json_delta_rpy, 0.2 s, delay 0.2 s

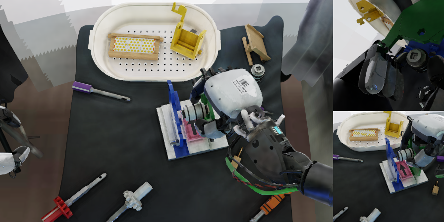R 439 -9 112, 0 66 -75, -92 -29 -26, 32, tips 14 102 80, 16 45 85, 20 76 14, 36 76 4, 53 77 -6. L 341 329 162, 47 -79 -39, 88 46 13, 39, tips 43 -102 62, 39 -38 65, 22 -65 6, 36 -66 -10, 51 -64 -22. Camera 148 15 843, 36 5 -93, 8 -100 -2

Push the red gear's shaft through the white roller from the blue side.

{"right": {"grip": 0.00}, "left": {"position": {"x": -19.3, "y": -6.3, "z": -11.5}, "rotation": {"roll": -1.5, "pitch": 3.6, "yaw": 2.8}, "grip": 0.39}}
